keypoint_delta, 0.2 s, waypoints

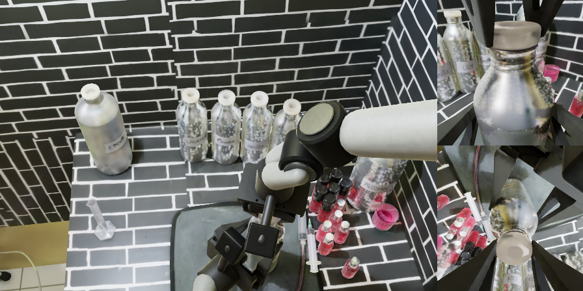R 83 692 334, 0 100 -1, -96 0 27, 33. L 80 769 331, 71 7 70, 70 0 -71, 65. Camera 904, 0 83 56, 100 0 0

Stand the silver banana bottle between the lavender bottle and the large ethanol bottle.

R502501500482500494515500506 L501500498493501507510501491
